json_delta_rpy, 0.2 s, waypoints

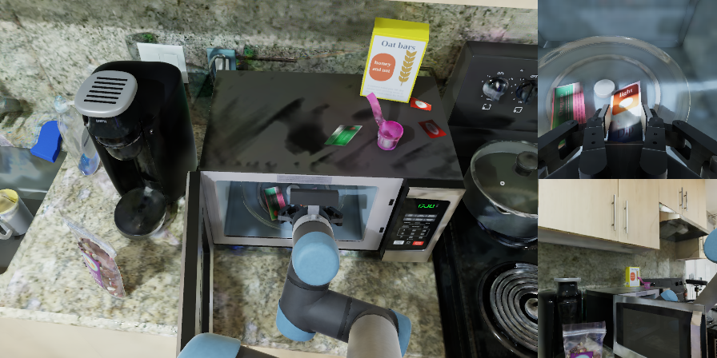R 674 -242 98, 76 -25 -61, -31 -95 0, 35. Camera 141 -5 920, 60 -16 -78, -26 -97 0

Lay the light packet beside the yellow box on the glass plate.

{"arm": {"position": {"x": 1.8, "y": 0.7, "z": 2.0}, "rotation": {"roll": -0.1, "pitch": -0.2, "yaw": 0.1}, "grip": 0.00}}
